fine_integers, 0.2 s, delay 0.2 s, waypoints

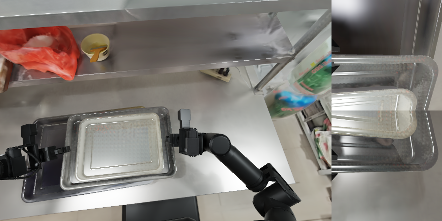R 388 -77 92, 32 31 -90, 2 -95 -32, 12. L 373 405 101, 34 -32 -88, 3 -94 35, 13. Camera 181 -16 909, 40 -6 -92, -9 -100 2
38762,-7653,9192,-27773,450,-4616,1249,37299,40543,10079,27500,1249,4826,1263

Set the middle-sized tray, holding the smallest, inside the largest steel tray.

39106,-4343,10127,-27504,218,-4773,44,37193,43644,10286,27470,288,4706,0
